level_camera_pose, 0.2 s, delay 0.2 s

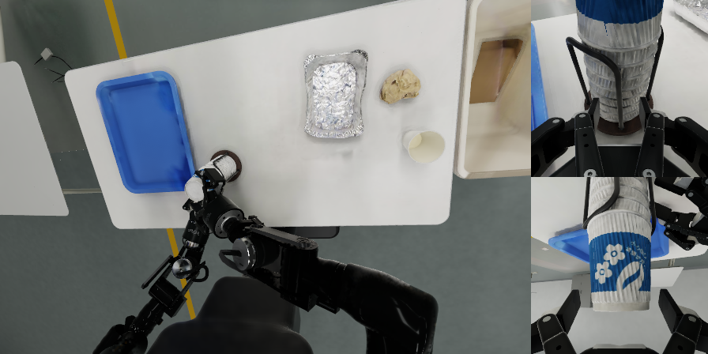R -301 547 -225, -76 62 20, -25 0 -97, 88. L -313 682 -279, 25 47 85, 96 0 -28, 45. Camera 753, -20 93 -31, 98 22 0
R425637194424562520475500403088 L422670180525547585596500472045

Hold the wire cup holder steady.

R424637193424562519475500403088 L422671180525548584596500472024
